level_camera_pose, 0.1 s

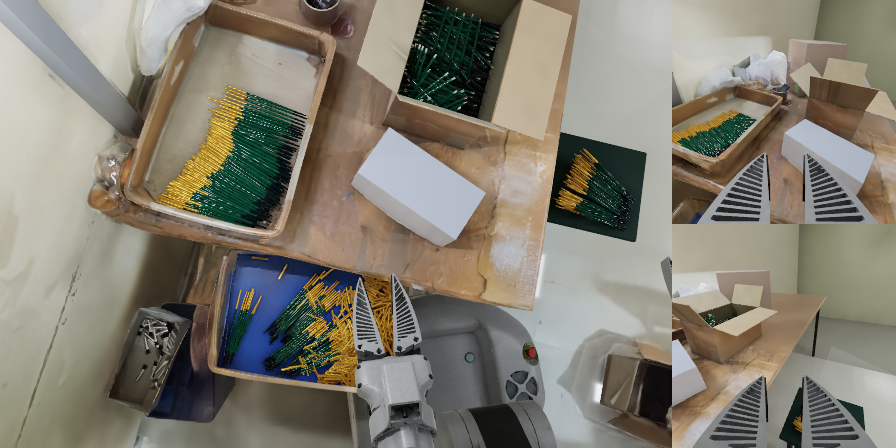R 605 721 49, -16 40 90, 98 0 18, 42. L 109 716 12, -7 46 89, 99 -8 12, 41. Camera 932, 6 99 15, 100 -6 0
R651680262484540590598500518042 L527679253493546589599492512041

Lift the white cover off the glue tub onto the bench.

R641684265476542588596500526000 L527681264500553585597480513000
